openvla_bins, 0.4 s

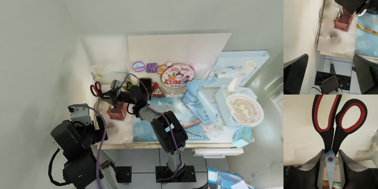R -203 11 880, -98 -17 4, 17 -87 47, 25. L -204 136 662, -12 -41 90, 99 -14 6, 87. Camera 985, -2 -51 -86

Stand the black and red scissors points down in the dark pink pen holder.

131 143 150 128 129 127 0 128 128 128 128 128 128 255
